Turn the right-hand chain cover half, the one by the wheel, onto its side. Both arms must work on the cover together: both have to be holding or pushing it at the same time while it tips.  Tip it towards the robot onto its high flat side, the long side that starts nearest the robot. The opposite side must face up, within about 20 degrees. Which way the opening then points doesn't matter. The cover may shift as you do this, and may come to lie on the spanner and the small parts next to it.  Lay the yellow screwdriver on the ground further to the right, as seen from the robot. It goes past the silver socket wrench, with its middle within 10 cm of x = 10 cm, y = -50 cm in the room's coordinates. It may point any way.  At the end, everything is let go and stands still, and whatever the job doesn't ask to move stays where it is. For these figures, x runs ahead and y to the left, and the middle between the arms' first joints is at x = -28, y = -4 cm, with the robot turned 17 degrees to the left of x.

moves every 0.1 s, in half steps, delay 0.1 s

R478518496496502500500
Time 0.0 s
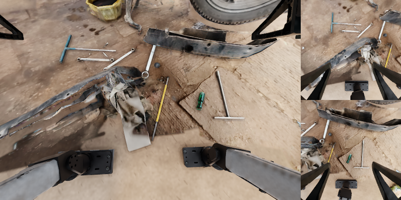C571 R568540302496590544600501507098 L426539296497589545600501505098

R459534491492506501500
R429560485486512501489
R415568478486518501489
R410574475486526499486
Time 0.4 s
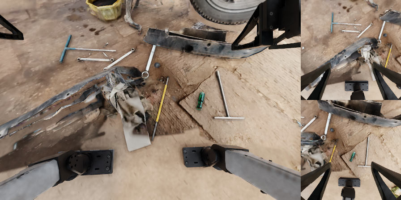C571 R561547301494593537600503508094 L426539296497589545600501505098

R411578477486532499492
R413584482486536499488
R415590486486538499491
R417600490484538499487
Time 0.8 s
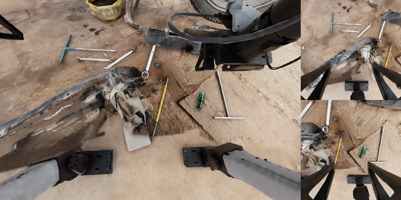C571 R543561296495597525600504504077 L426539296497589545600501505098

R414610492482538497492
R418620492480536497488
R420622492482534499492
R436618495484532499489
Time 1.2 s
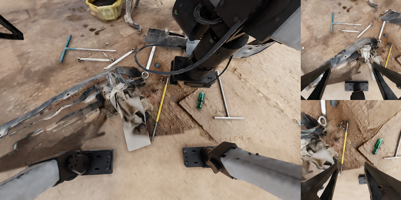C571 R526581292499599512600502491059 L426539296497589545600501505098

R442614494484530501493
R456598495486526503492
R467586492486520503500
R478564492488516503500
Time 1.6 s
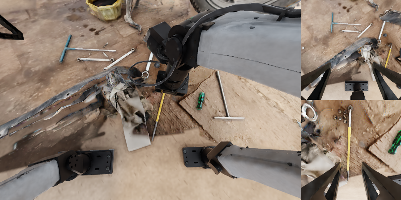C571 R518598292501600505598500479048 L426539296497589545600501505098

R487550489490512503500
R493530487492508501500
R497518484492504499500
R499512484492504499500
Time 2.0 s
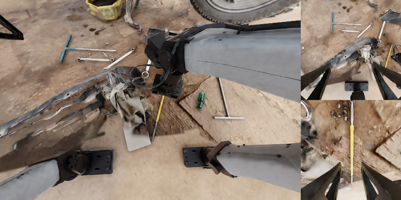C571 R516605293499600503597501474047 L426539296497589545600501505098

R501512482490502497500
R503512480490502497500
R505512480490502495500
R505510480490502495500
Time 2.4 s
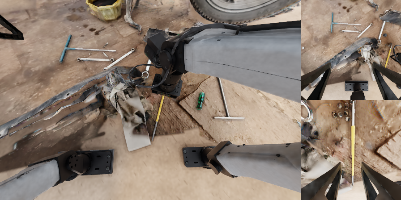C571 R516605293499600503596502473047 L426539296497589545600501505098

R505508482492500495500
R505504484494500498500
R507502488
R507500492
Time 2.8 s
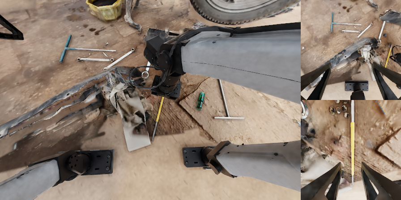C571 R515606292499600501596501473047 L426539296497589545600501505098

R504498496
R502498498
hold
hold
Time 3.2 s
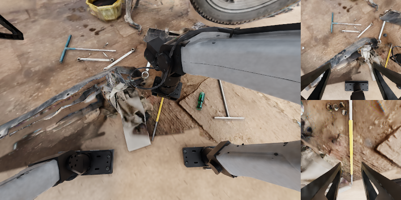C571 R516607291500600500596500473047 L426539296497589545600501505098

hold
R502520498500500500493
R502538496500498500493
R500550498
R491548507506498504500
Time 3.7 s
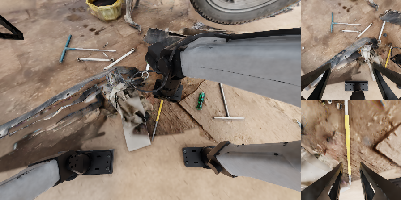C571 R518610289502600497596497473041 L426539296497589545600501505098

R487540515508498505500
R483532519510498507495
R482526521510498507495
R485524519508498505500
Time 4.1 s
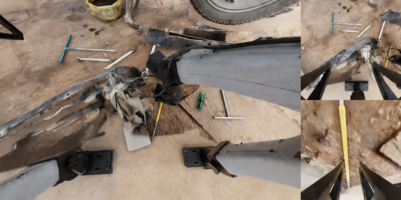C571 R519615288502600496596497473037 L426539296497589545600501505098

R485524517508498505500
R487520517506498504500
R489520515506498504500
R487520515506498504500
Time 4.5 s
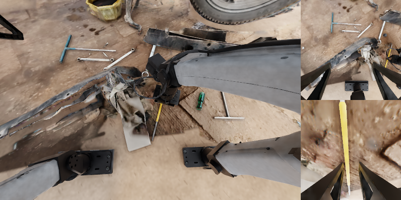C571 R518618288502600497596497473036 L426539296497589545600501505098

R489518513506498504500
R489512513506498504500
R489508513506498504500
R489506515506498502500
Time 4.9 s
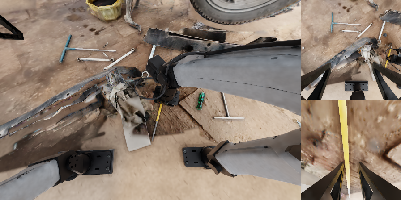C571 R518620288502600497596498473036 L426539296497589545600501505098

R489506513506498502500
R489506513
R489506511
R489506511
R491506509
R491504509
R491504509
R491506509
R491504509
R491506509
R491504509
R491504509
R491504509
R491504509
R491504507502498502484
R491502507502498502484
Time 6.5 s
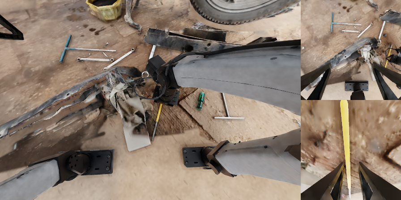C571 R517620289501600498596499473032 L426539296497589545600501505098

R498500506502500500471
R504500504500500498479
R504500502500500498492
R506500502500500498492
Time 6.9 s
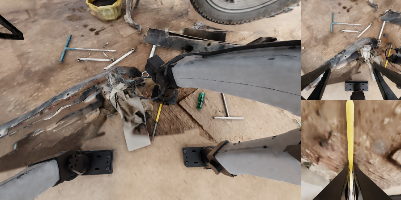C571 R516620289499600499597500474009 L426539296497589545600501505098

R506500502500502498492
R506482502
R506464502
R504428504
R504392504
R506400500
R513420493
R519448483
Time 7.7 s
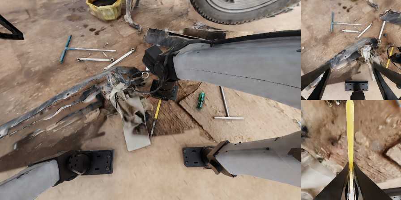C571 R514612292498600500597502474009 L426539296497589545600501505098

R517460485
R515460491
R513460493
R510462497
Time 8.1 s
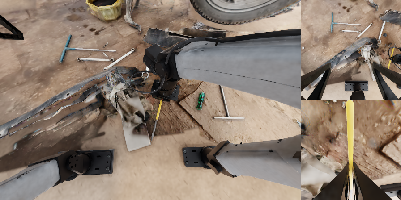C571 R515611290500600498597500474009 L426539296497589545600501505098

R506470500
R506486498
R506500496
R504504498
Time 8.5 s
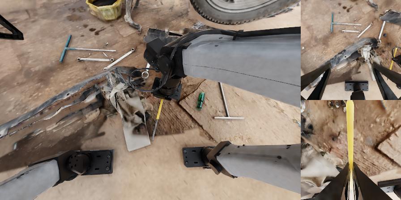C571 R516606290499600500597501474009 L426539296497589545600501505098

R504504500
R502504502
R502504502
R502504502
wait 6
R523498520
R545494539500504500492
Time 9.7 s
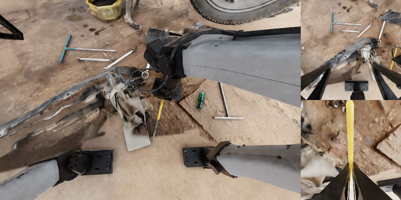C571 R516606290500600500597500474009 L426539296497589545600501505098

R586488556498508500492
R612480564500508500492
R634476554498504500492
R646476539498502500492
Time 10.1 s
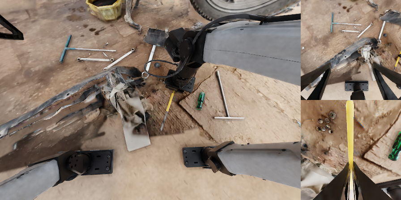C571 R531605299500600500593500464009 L426539296497589545600501505098

R653474521498498500492
R656472511500498500492
R656470503502496502492
R657472497502496500492
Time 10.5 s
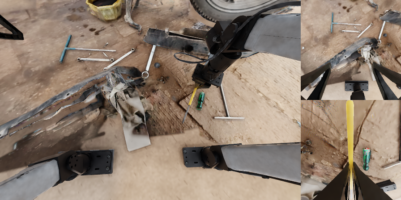C571 R558604303500600498589500455009 L426539296497589545600501505098

R655476493502496500492
R653480489502494500492
R654490483500494502492
R654502479498496502492
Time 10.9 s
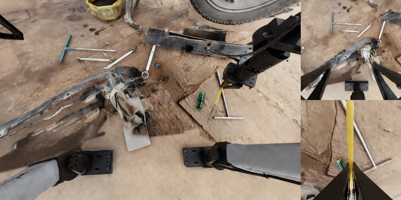C571 R586601302500600501585501448009 L426539296497589545600501505098

R652516473496496504492
R651522471496496504492
R649528471496496504492
R649534471498498504492
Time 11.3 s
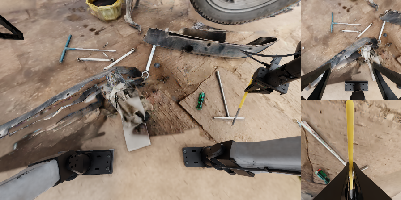C571 R609602297501600501582500442009 L426539296497589545600501505098

R634546472498494504492
R620556473498490504492
R592564481498488504492
R571566491500488502492
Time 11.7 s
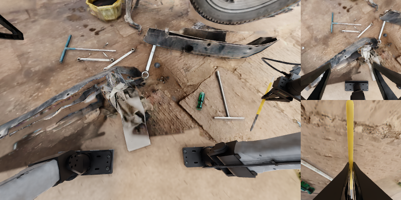C571 R633607291500600500579500439009 L426539296497589545600501505098

R546560501502488500492
R533550508504490500492
R523538512504492498492
R517530511504494498492
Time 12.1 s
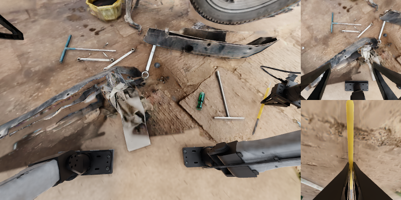C571 R641616288498600498581501441009 L426539296497589545600501505098

R515522511504496498492
R511520509
R508520507
R506520504
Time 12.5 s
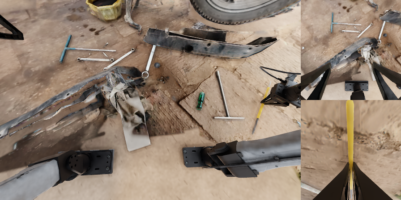C571 R642617289500600499581500442009 L426539296497589545600501505098

R506520504
R504518504
R504510504
R504500504
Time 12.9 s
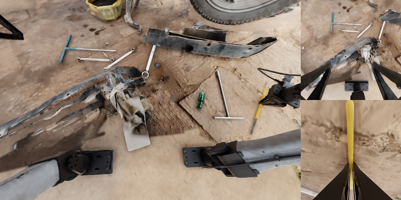C571 R643620289499600499582500443009 L426539296497589545600501505098

R502498504
R502498504
hold
hold
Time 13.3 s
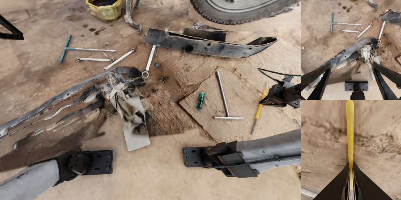C571 R643620289499600499582500443009 L426539296497589545600501505098

hold
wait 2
R498500500500500502520 L523510514504510506500
R498500500500500502520 L548520530509520511500
R492472505500500502515 L581532550515534519500
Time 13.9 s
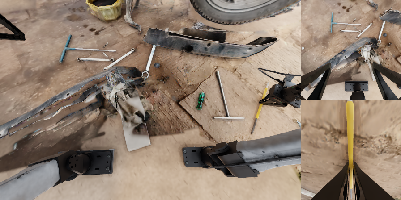C571 R644619290500600500582500443020 L427540296498589545600501502098

R483446507 L595530565524540526500
R458414527510514507500 L604524580534544531493
R433390543519528511500 L606524592540544533493
R401374569531544514507 L607522600544546533493
